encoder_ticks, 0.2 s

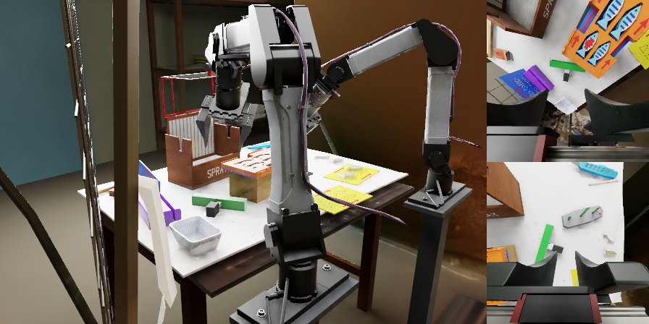R joints 24 94 67 -23 23 17, 397 -195 124, 70 -12 -70, -6 -99 11, 39. L joints -25 101 94 -61 5 30, 351 153 175, 32 -24 -92, -80 -59 -13, 80. Camera -345 777 427, 68 -67 -31, -71 -71 -1
2322,3121,2812,1789,2314,2237,39,1768,3192,3119,1355,2101,2384,80

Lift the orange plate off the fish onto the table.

2167,3251,2998,1706,2079,2028,34,1698,3298,3192,1382,2239,2527,87
